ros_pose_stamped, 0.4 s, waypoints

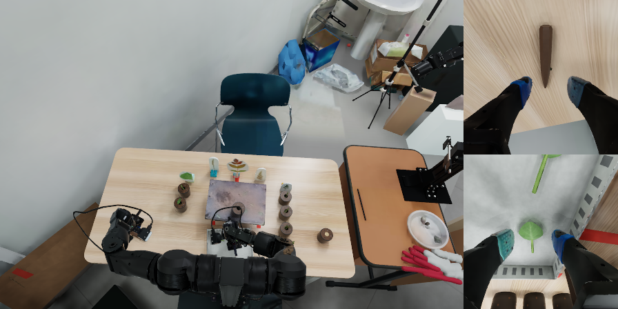R 219 -11 17, 9 -8 -99, 97 23 7, 41. L 213 425 75, 2 3 -100, -92 39 -1, 41. Camera -124 15 1309, 52 0 -85, 4 -100 2
right_pose: {position: {x: 0.2194, y: -0.0114, z: 0.0173}, orientation: {x: 0.619, y: 0.783, z: -0.006, w: 0.061}}
right_gripper: {position: 0.0412}
left_pose: {position: {x: 0.2130, y: 0.4249, z: 0.0752}, orientation: {x: -0.553, y: 0.833, z: 0.006, w: 0.017}}
left_gripper: {position: 0.0411}

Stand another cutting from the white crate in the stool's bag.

right_pose: {position: {x: 0.2190, y: -0.0127, z: 0.0152}, orientation: {x: 0.622, y: 0.781, z: -0.003, w: 0.062}}
right_gripper: {position: 0.0324}
left_pose: {position: {x: 0.2129, y: 0.4246, z: 0.0751}, orientation: {x: -0.553, y: 0.833, z: 0.005, w: 0.017}}
left_gripper: {position: 0.0416}
